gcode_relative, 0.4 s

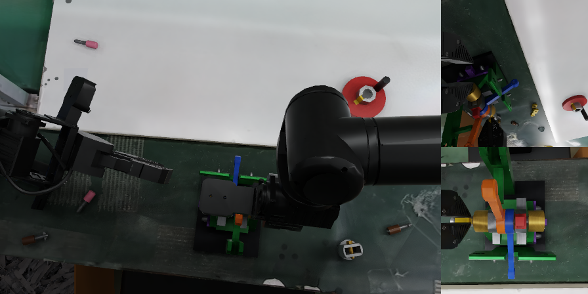R 245 -82 95, -4 0 -100, 100 -3 -4, 8. L 293 127 109, -7 -73 -68, -31 -64 71, 28. Camera 203 9 893, 18 2 -98, 9 -100 0

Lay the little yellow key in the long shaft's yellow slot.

T1 G91 G1 X-1.1 Y1.0 Z-1.2 A0.1 B0.3 C-0.1 S0.0
T2 G91 G1 X-5.1 Y-0.9 Z3.9 A0.0 B-10.9 C-10.8 S29.1
